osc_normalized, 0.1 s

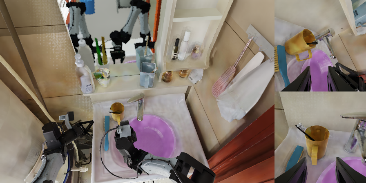R 374 19 159, 96 10 -24, 12 -99 5, 43. L 395 181 196, 61 -76 -22, -35 -51 79, 26. Camera -26 2 958, 61 -8 -79, -13 -99 0

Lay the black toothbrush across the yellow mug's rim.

[-0.021, -0.067, 0.133, -0.003, 0.020, -0.012, 0.13, 0.017, -0.056, -0.014, 0.040, -0.009, 0.143, 0.46]
